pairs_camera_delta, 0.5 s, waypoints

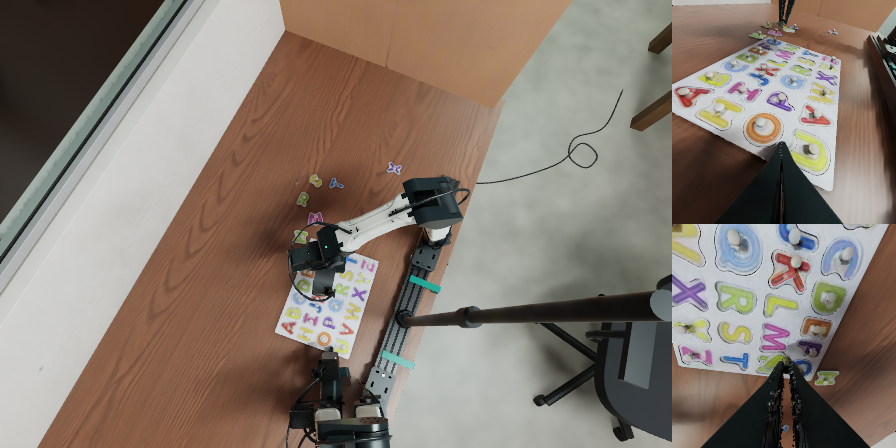R -32 117 1053, -11 32 94, -99 -10 -8, 8. L -12 361 1036, 0 -71 71, 99 -10 -10, 0. Camera 1115, 0 -29 -96

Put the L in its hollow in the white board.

R: position x=-5 y=+48 z=+1 rotation rx=+2.8 ry=-4.7 rz=-24.4 grip=-8 | L: position x=+3 y=+16 z=+14 rotation rx=-7.0 ry=+1.1 rz=+0.2
